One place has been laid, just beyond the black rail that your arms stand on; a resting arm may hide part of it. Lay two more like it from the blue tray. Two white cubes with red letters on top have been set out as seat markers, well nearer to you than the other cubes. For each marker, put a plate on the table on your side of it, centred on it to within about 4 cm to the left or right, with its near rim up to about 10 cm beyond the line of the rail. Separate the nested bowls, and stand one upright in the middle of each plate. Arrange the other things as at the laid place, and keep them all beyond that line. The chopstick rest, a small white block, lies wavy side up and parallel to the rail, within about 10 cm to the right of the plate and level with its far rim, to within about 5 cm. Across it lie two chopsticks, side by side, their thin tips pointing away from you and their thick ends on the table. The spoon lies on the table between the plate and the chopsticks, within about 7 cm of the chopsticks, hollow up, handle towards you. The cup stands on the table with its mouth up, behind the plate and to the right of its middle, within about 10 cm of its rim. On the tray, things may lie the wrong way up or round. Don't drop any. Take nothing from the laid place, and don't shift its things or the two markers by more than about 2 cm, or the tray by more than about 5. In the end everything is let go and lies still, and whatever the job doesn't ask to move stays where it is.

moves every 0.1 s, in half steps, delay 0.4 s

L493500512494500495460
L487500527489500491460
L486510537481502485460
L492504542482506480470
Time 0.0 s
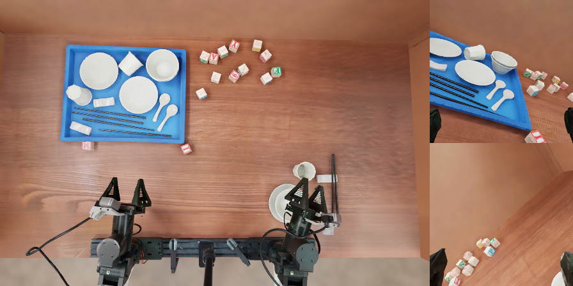C585 R576685235534498594573564475092 L440691239507507600592460497091

L495490547485508477483
L495486554484510475500
L491490561481510472500
L487492569481510470500
L485492577480510466500
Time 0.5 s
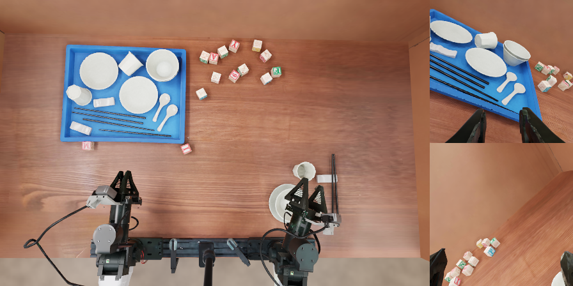C585 R576685235534498594573564475091 L436697245504520598589455506024

L484492582477510465500
L483492584477510465500
L481492585477510465500
L479498585477508465500
L479500585477508465500
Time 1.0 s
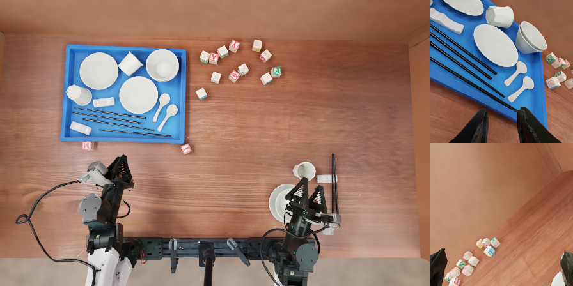C585 R576685235534498594573564475091 L431704257510541591579442518023

L477502586478508467500
L477506584478506467500
L475510585478506467500
L477512578480506468500
L483502561489504476500
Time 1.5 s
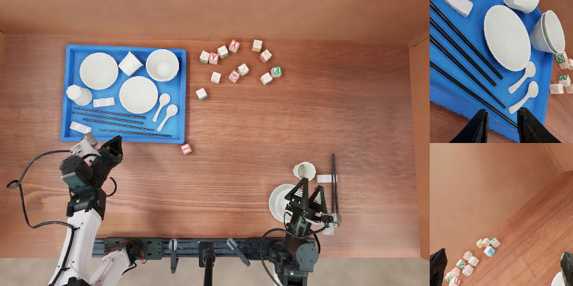C585 R576685235534498594573564475091 L426710272523559577565431533023

L487502550492504479500
L490504543492504481500
L487510541492502481500
L488510537493502483500
L492500529499502488500
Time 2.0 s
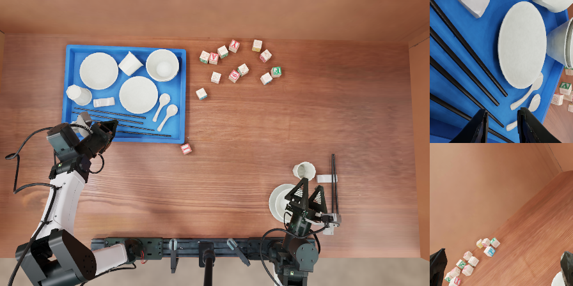C585 R576685235534498594573564475091 L422717284536568564552428547023

L493496527502502491500
L493496525502502493500
L493502527502502491500
L493506525500502492500
L492506523500502492500
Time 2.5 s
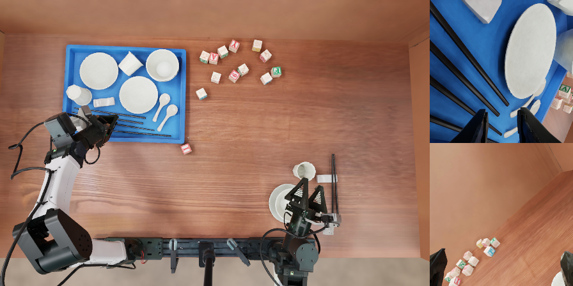C585 R576685235534498594573564475091 L421721288543570557546428553023

L492502523500502494500
L492496521503500495500
L493492519505500496500
L492490517505500496500
L492490517505500496500
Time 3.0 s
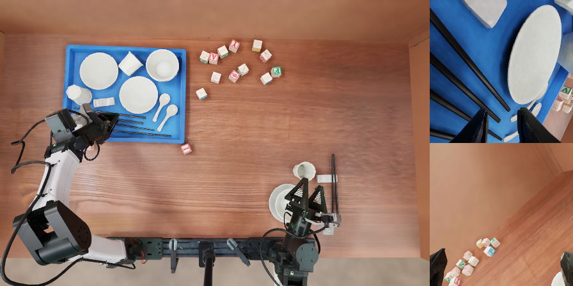C585 R576685235534498594573564475091 L420724290545570555544429555023

L494490516505502496500
L494490516505502496500
L496492514
L498496507
hold
hold
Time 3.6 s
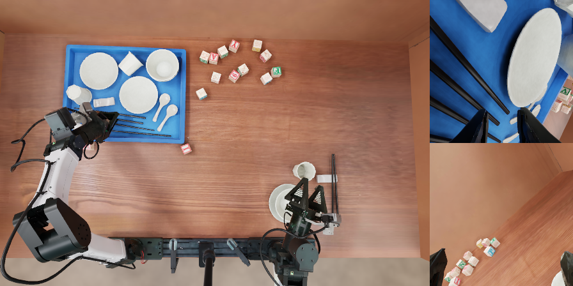C585 R576685235534498594573564475091 L420724291546570555543428555023

hold
hold
L512522505
L523538508498502501500
L524542503
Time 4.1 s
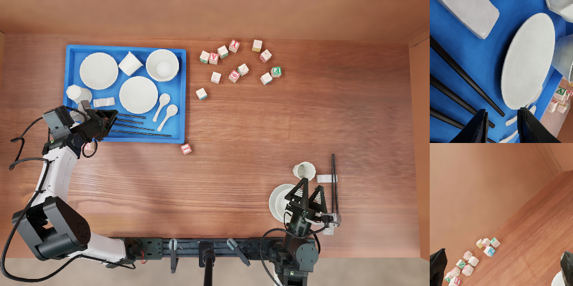C585 R576685235534498594573564475091 L420723293547568556542427553023

L531540506493502498500
L531532514
L530528518498500501500
L525518522
L518508518
L513508517
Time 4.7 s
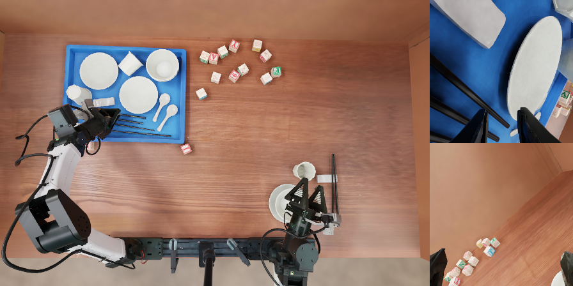C585 R576685235534498594573564475091 L421728295548568556543426553023

L511508517
L512510519499496504500
L514512519499496504500
L512512519497496505500
L510510514497496503500
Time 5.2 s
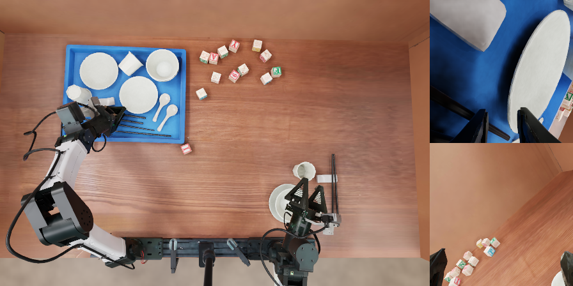C585 R576685235534498594573564475091 L424731298549567556542426552023

L507506508
L507504504
L507504504
L507504504
L507504504
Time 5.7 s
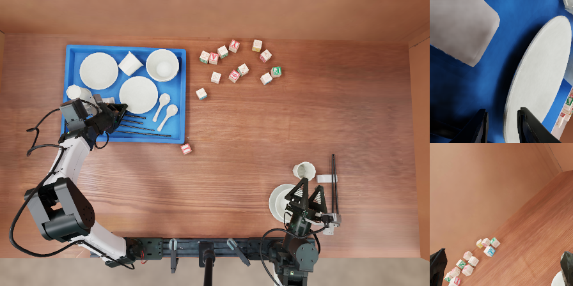C585 R576685235534498594573564475091 L425732300549567556542426553023

L505504503
L502504501
L502504499
hold
hold
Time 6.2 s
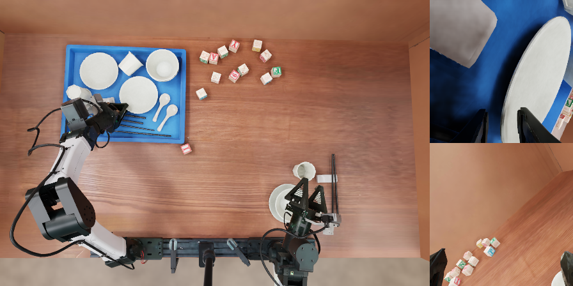C585 R576685235534498594573564475091 L426732301548567556542426553023

L501504498
hold
hold
hold
hold
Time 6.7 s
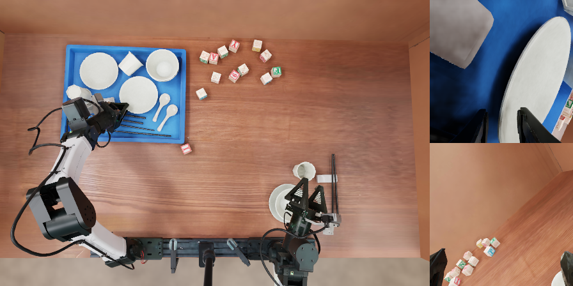C585 R576685235534498594573564475091 L426732301547568556542426553023

hold
L501502498500500500477
L501502498500500500477
L499502496498500501494
L498508492496498501495
L496508493496498501495
L496508493496498501495
L490488495499498502495
L483466499503496503495
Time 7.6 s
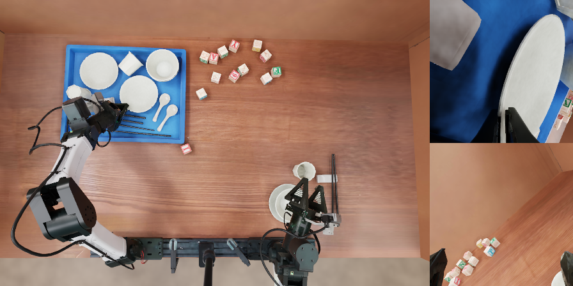C585 R576685235534498594573564475091 L426731302548567557542425552005

L478444496505496503495
L472428496505496503495
L476416495505498503496
L477408499504502501496
L477420507509502504497
L477432519518502505497
L480438525522500504497
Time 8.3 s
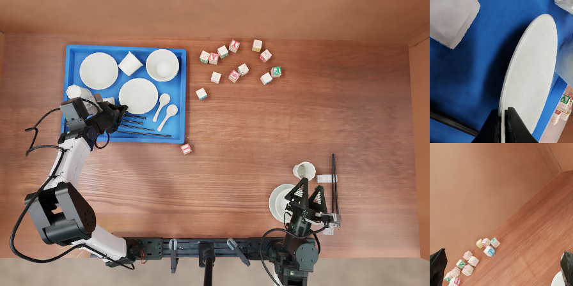C585 R576685235534498594573564475091 L427728299548569554542428555004

L480438525520500503497
L480438523520500503497
L480436525520500503497
L484438523520500503497
L494444521519502501497
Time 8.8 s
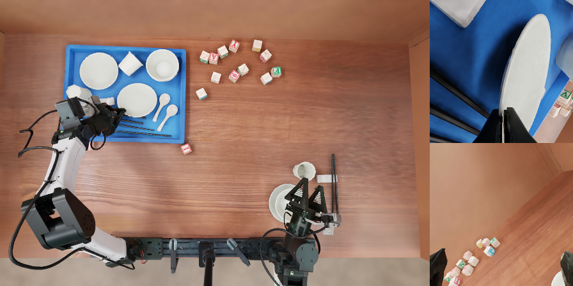C585 R576685235534498594573564475091 L426725296548572550542432560003

L503460516514504498497
L507480510507504496497
L507494504503504495497
L506500500
L506502498
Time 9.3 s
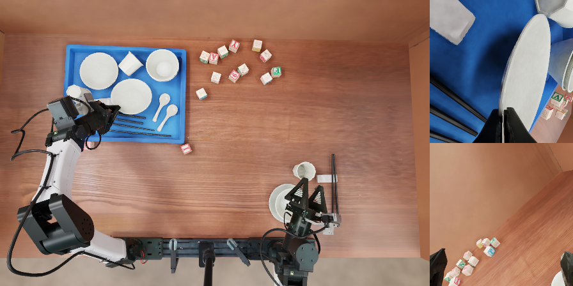C585 R576685235534498594573564475091 L423720298545571555543429556003

L504504499
L502504499
L502504499
L500506500
L500506500
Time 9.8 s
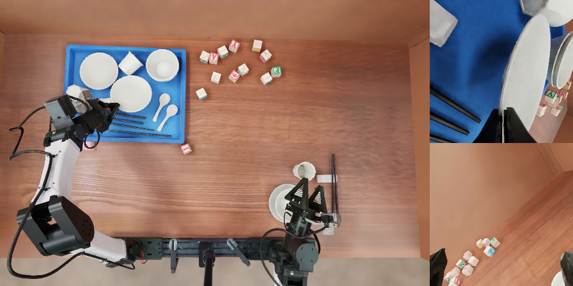C585 R576685235534498594573564475091 L423717299547569556543427554003

L500504500
L500506500
L500506500
L499506498
L499506498
L514506471498506499497
L527504444494512495497
L534504432493514496497
L543494421496518495497
L547484419503522497497
L555482411503526497497
L546488428503522497497
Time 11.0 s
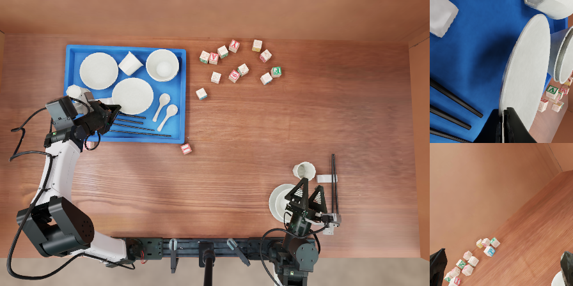C585 R576685235534498594573564475091 L425718296549569553543428554003

L545494426503522497497
L551498418501524496497
L557500404501526496497
L549498425503522495497
L552498422503524495497
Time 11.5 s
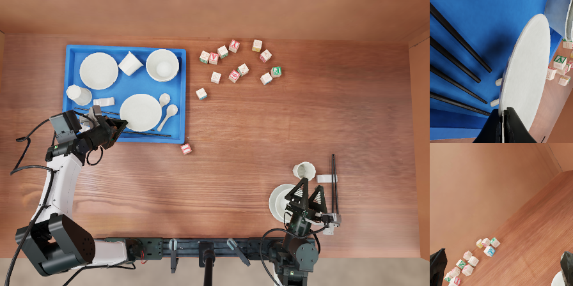C585 R576685235534498594573564475091 L431716283556568547548427549003

L557500417503526495497
L563504402500528494497
L552502422503524495497
L552502420503524495497
L554504413500524494497
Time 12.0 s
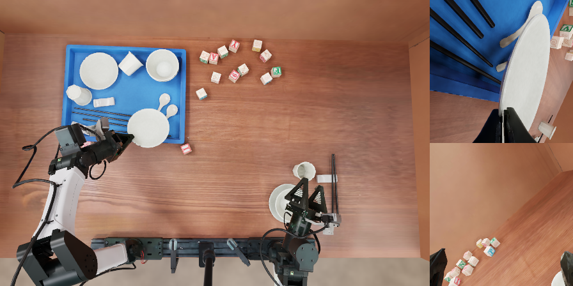C585 R576685235534498594573564475091 L438715270562567541553426542003

L561504401500526494497
L550506421500522494497
L549506419500524494497
L551508412500524492497
L560508399500528492497
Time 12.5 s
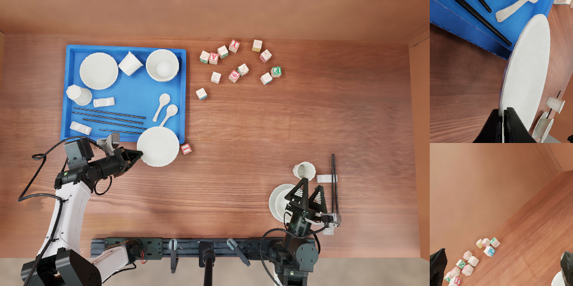C585 R576685235534498594573564475091 L446715256568566533557425534003

L549506419500522494497
L547508419500522494497
L549512411498524492497
L556516398497526490497
L546516416498522492497
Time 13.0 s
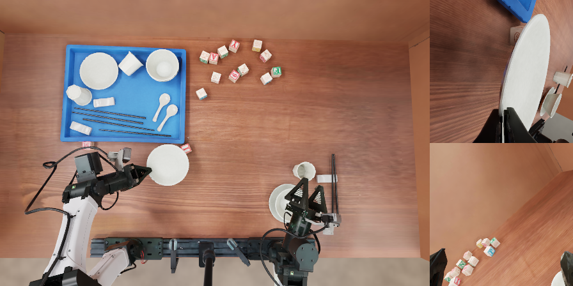C585 R576685235534498594573564475091 L453714242572565524560424525003

L544522416498520492497
L545528412496522493497
L549536398493524492497
L541528419493520492497
L533542428493518492497
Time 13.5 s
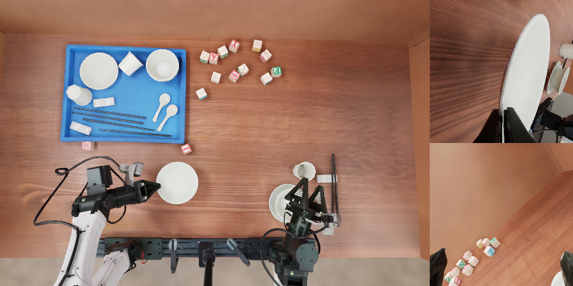C585 R576685235534498594573564475091 L460715230576564516562423515003

L529550435491518492497
L527558429486518494497
L521544437484514494497
L508538450486508494497
L501538460490506493497
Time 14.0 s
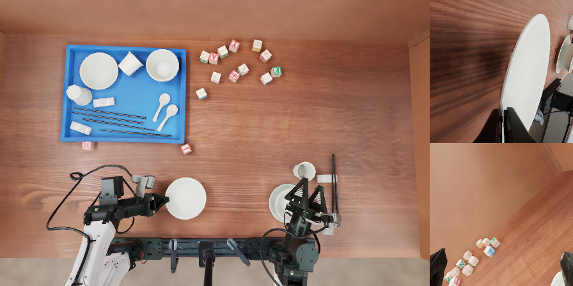C585 R576685235534498594573564475091 L466720218578562507562422506003

L499542461490506493497
L499532463490504495497
L499520469494504493497
L499516475496502495497
L498516480497502497497
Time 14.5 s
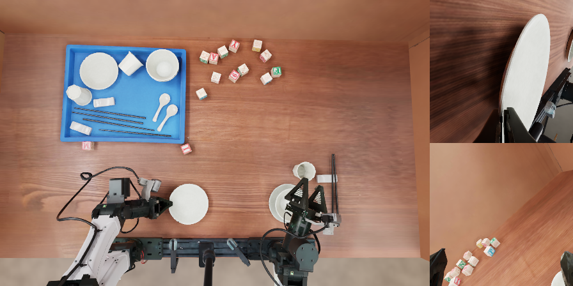C585 R576685235534498594573564475091 L468728214579562500562421504003

L497514484498502499497
L494514487498502501497
L495512489
L497512488
L497512488
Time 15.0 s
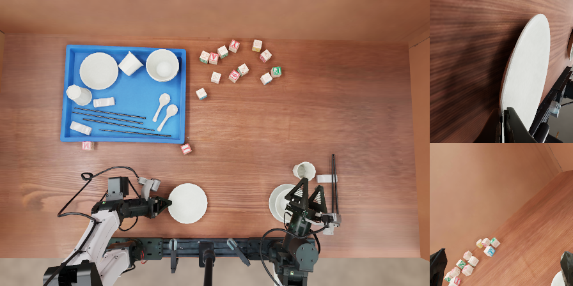C585 R576685235534498594573564475091 L467730214580560501560420501003

L496512487
L496512487
L498512486494500502497
L498510486
L499510488
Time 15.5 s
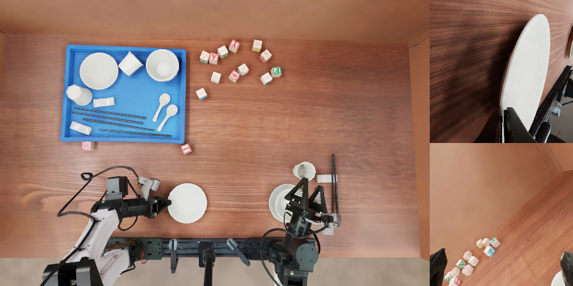C585 R576685235534498594573564475091 L467730214581559501559419499003

L499510488
L499510488
L499508488
L499508488
L499508488
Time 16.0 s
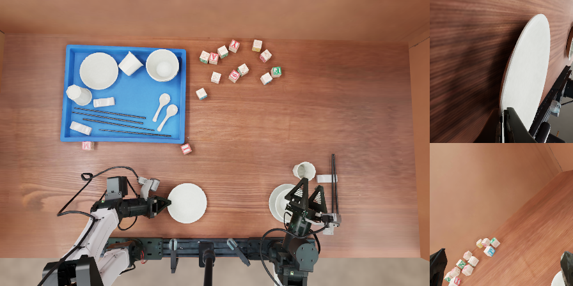C585 R576685235534498594573564475091 L466730214581559501559419500003

L499508488
L499508488
L498506492
L498506492
L498506494
L498506494
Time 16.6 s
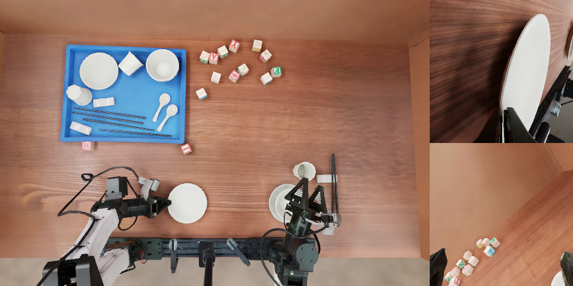C585 R576685235534498594573564475091 L467730214581558501558419500003

L497504497
L497504497
L497504497
L497504497
L497504497
L497504497
L497504497
L497504497
L497504497
L497504497
L497504497499500502529
L498504499499500502529
L505492509503498495518
L501496512
L501498512
L501498512
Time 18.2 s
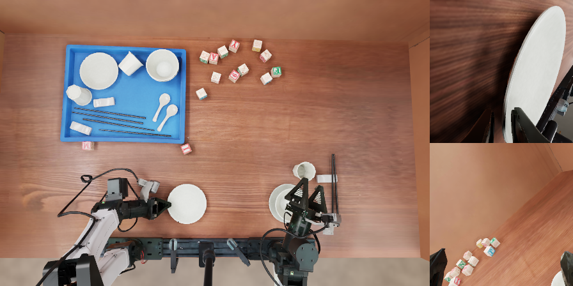C585 R576685235534498594573564475091 L466732212579561499561421502022

L490490524508500500500
L479484535513500500500
L466464541521504506500
L462442549533510511500
L467418572545516518500
L473398600556520521500
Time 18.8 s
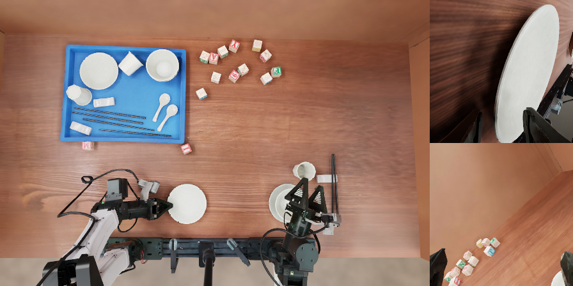C585 R576685235534498594573564475091 L466731212580560499560420504031

L476408616552520522500
L478426617544520522500
L490444595534516511500
L492452592530516510500
L491454596531518512500
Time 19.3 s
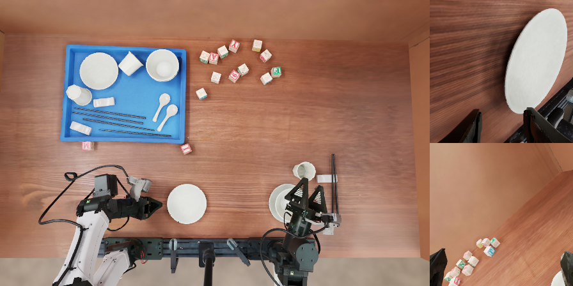C585 R576685235534498594573564475091 L456724216565576496575434494032

L498452592531516507500
L497456595534518509500
L494458600534520511500
L500460592531518506500
L498460599533520507500
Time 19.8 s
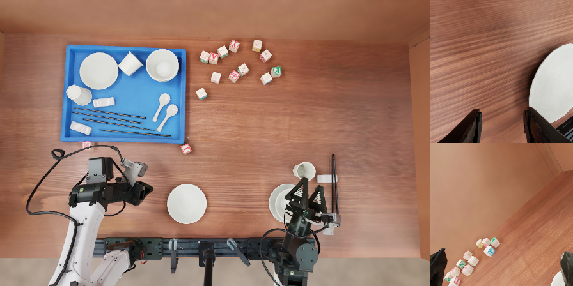C585 R576685235534498594573564475091 L448719230547589500586455478032

L496462606534524511500
L502462598533522507500
L500462598534522509500
L497462605534524511500
L503462597531522506500
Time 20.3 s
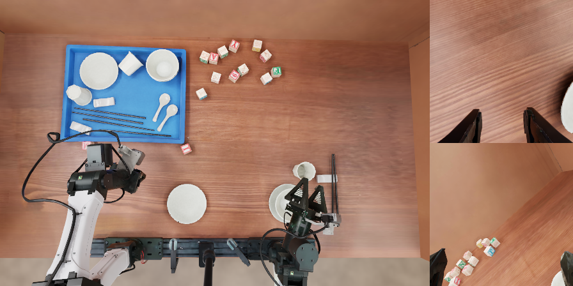C585 R576685235534498594573564475091 L442718241530595504590473466032

L502464599532524509500
L500464606533526513500
L507464596531522507500
L503464597530524510500
L499464604531526512500
